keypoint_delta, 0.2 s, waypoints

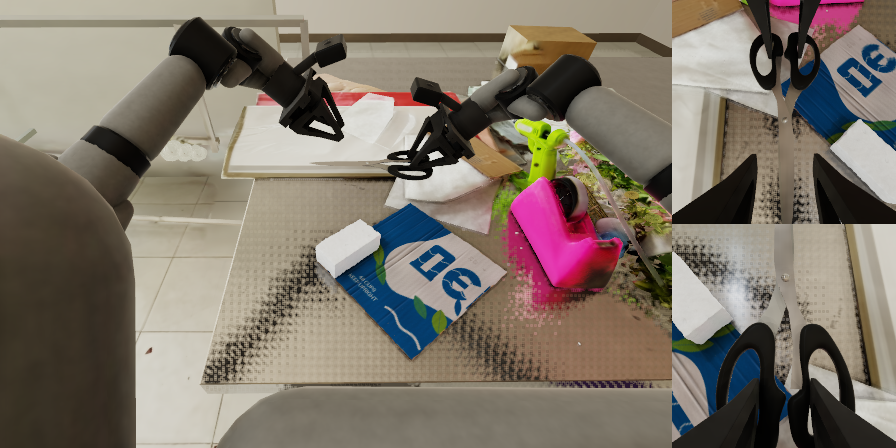R 145 354 503, -67 74 2, 5 1 100, 31. L 2 296 510, 74 67 -3, -5 1 -100, 36. Base. Camera 482, 0 72 69, 100 0 0

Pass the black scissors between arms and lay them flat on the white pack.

R500500500502500531499500469 L500500500500500505499500496 B510498500
